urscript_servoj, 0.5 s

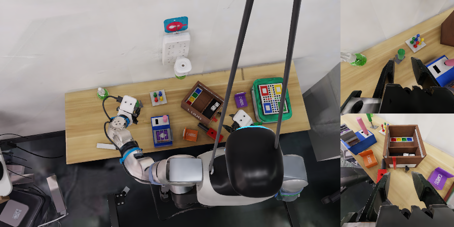R joints 9 -13 17 -15 -14 28 40, 214 -48 84, 47 64 -60, 79 -61 -2, 43. L joints -8 39 16 35 -7 7 -51, 273 314 89, 70 -29 -66, -39 -92 0, 33. Camera -71 178 1220, 27 0 -96, 0 -100 0
servoj([0.1522, -0.2328, 0.2912, -0.2592, -0.2392, 0.4861, 0.6930]) # right
rq_move(118) # right
servoj([-0.1378, 0.6821, 0.2705, 0.6069, -0.1208, 0.1285, -0.8934]) # left
rq_move(148) # left

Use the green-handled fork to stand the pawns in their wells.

rq_move(115) # right
servoj([-0.2320, 0.6629, 0.2420, 0.7569, -0.0862, 0.0677, -0.8743]) # left
rq_move(147) # left
